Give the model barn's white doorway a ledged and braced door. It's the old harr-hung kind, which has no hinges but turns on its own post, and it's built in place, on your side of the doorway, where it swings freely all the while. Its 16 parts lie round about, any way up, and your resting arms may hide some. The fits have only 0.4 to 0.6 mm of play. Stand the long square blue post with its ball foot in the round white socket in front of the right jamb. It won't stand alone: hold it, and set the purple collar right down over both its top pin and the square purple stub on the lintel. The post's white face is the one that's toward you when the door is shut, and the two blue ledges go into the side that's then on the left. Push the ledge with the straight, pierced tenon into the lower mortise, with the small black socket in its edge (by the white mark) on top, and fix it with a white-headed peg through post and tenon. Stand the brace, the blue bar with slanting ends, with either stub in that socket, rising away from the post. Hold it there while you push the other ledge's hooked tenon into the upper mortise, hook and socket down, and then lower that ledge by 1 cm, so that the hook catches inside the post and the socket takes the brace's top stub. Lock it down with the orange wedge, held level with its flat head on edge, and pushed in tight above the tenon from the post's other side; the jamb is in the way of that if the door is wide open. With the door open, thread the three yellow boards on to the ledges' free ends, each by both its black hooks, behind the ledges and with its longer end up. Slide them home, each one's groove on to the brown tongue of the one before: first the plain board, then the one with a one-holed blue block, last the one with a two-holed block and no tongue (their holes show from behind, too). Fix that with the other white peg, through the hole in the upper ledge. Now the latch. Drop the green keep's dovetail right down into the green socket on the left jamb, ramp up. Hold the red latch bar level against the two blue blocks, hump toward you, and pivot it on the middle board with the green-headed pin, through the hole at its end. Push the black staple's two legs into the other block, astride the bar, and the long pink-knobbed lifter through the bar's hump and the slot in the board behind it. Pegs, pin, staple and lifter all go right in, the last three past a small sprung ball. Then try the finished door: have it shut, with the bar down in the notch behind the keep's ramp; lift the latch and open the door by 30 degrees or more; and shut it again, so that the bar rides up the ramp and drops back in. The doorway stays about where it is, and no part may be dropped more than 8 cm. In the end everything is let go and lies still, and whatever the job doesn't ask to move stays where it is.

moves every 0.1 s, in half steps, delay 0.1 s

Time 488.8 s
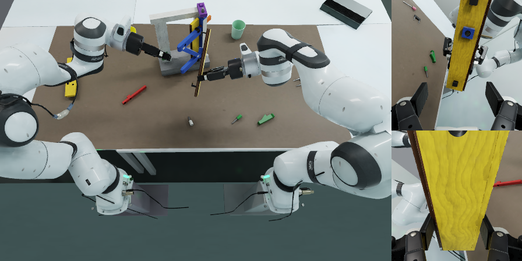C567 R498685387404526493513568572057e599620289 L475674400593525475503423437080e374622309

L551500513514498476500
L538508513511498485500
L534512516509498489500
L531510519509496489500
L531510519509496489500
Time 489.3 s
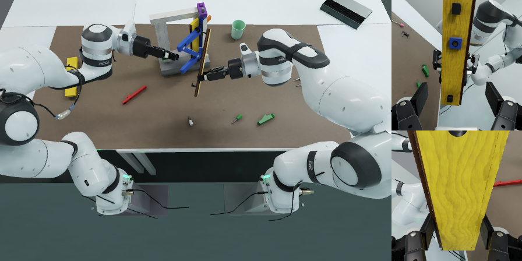C567 R498685387404526493513568572057e599620289 L482671399596513476492427432080e374622311

L530512517506498492500
L527514518505498493500
L525512517507498494500
L525512517508498492500
L524512516507498494500
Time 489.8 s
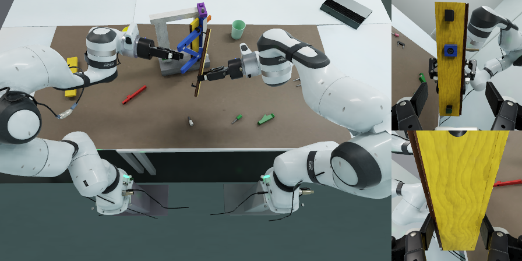C567 R498685387404526493513568572057e599620289 L485670399597506477488430429080e375621312

L517514516
L513516516
L510516517
L508516518
L508516518
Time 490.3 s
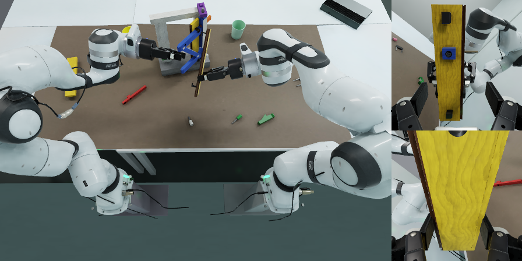C567 R498685387404526493513568572057e599620289 L487670399597504477486432428080e376621313

L508514516
L507508514
L506502511
L503496508
L502494505
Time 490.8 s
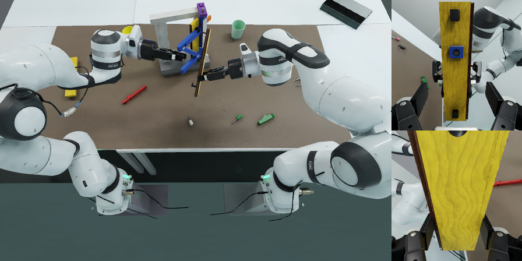C567 R498685387404526493513568572057e599620289 L488672401597506478488432428080e378621314

L499494502
hold
hold
hold
hold
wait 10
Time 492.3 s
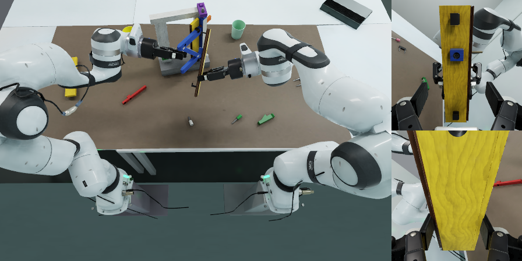C567 R498685387404526493513568572057e599620289 L488671401597505478487432428080e379621315

hold
L518502492
L538504487
L556504484
L564508486498500499500
L555512493
L548514498
